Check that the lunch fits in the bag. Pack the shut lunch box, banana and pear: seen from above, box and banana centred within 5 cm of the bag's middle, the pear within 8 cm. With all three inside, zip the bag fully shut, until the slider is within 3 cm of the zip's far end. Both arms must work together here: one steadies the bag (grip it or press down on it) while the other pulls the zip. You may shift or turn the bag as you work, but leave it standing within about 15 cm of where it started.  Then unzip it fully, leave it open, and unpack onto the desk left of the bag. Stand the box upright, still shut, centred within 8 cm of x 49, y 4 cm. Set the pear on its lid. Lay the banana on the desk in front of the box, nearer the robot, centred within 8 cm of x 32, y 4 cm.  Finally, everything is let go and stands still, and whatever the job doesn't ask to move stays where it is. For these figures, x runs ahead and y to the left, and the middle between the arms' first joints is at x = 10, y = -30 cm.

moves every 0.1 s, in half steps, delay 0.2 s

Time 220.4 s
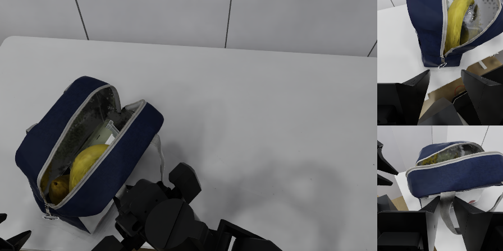C555 R474628307428534560564499577017 L436636296535574558587498451051

L500528500
L500520500
L500508500
L500504498
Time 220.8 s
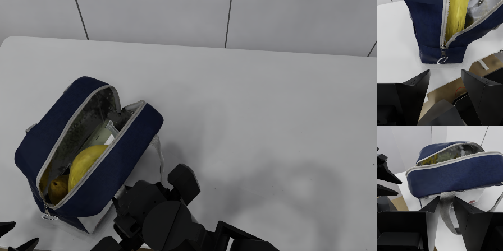C555 R473628307428534560564499577017 L436646296535572560587498451051

hold
hold
hold
hold
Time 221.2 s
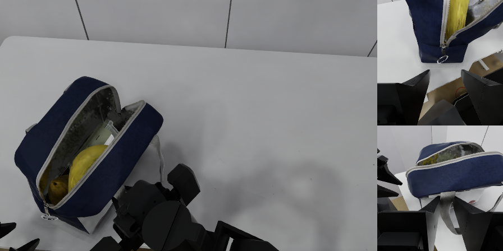C555 R473628306428534560564499577017 L436646295535572560587498452051

L502478502
L504456504500502502500
L507426507498504502500
L509408509496504502500
L517400510496508502500
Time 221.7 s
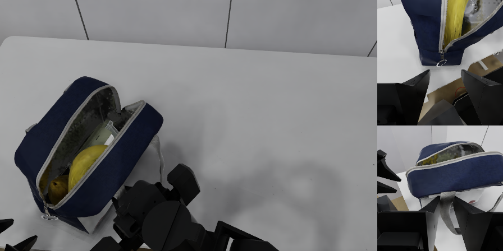C555 R473628306428534560564499577017 L437642295536572560587498450051

L521404510494510505500
R502504500 L532408513494514505500
R502504498 L542412512494516505500
R508508497 L548430519494512505500
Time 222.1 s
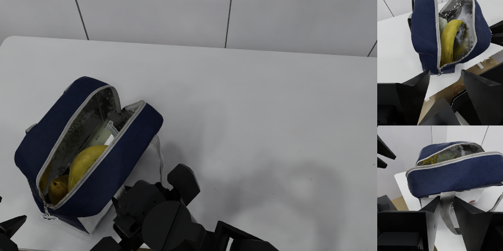C555 R473628306428534560564499577017 L440621297537574555584498446051

R510512495 L551448525494508505500
R510514495 L550486537498494502500
R508512495 L551514545500482500500
R508512495 L543528544500478500500
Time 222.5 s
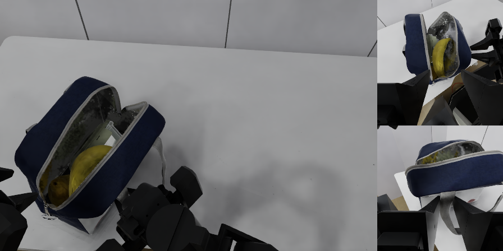C555 R474630306428534560564499577017 L450609301539577550579499439051

R508510497 L536524538498482500500
R506508497 L525516525500488500500
R504506498 L516512516500492502500
R502504500 L507506507
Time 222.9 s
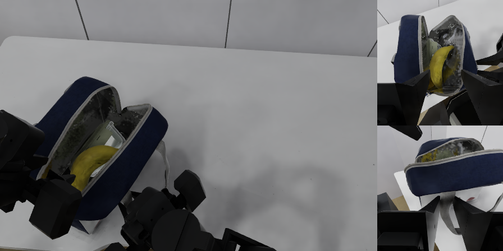C555 R476631305428534561564499577017 L458614309532579553586499449051

R502504498 L502502504
hold
hold
hold
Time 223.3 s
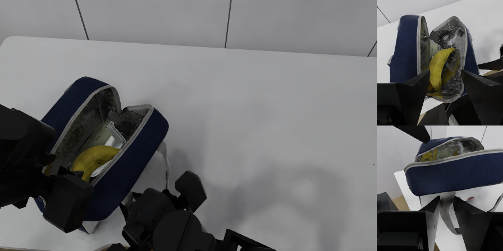C555 R476631305428534561564499577017 L460615311530579554587500451051

hold
L500508502492502505500
L502514504487504508500
L505522506479506514500
L505528508474508521500
L501532512474508519500
L498534516478506517500
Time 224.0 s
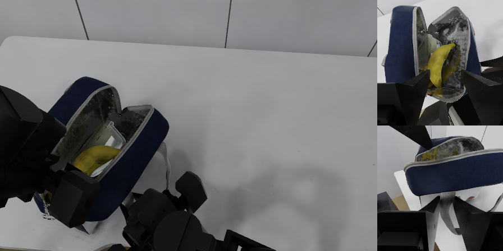C555 R476632305428534561564499577017 L460618312525586544586500449051

L492536521485504512500
L490534523491502507500
L490530519494502505500
L492526515494502503500
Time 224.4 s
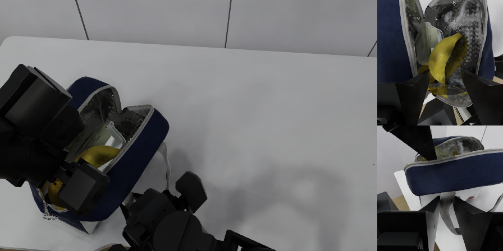C555 R476632305428534561564499577017 L459625315517593531584502446051

L493518511
L495512509
L498506502
hold
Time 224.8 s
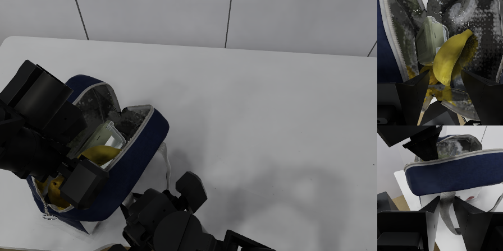C555 R476632305428534561564499577017 L458630318516595528584502446051

hold
hold
hold
hold
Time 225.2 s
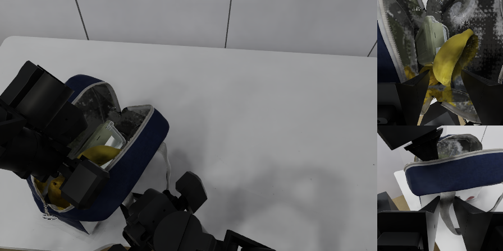C555 R476632305428534561564499577017 L458630318516595528584502445051

L502506504
L503512506
L503520510500500502500
L505526511
L508528513
L507526511
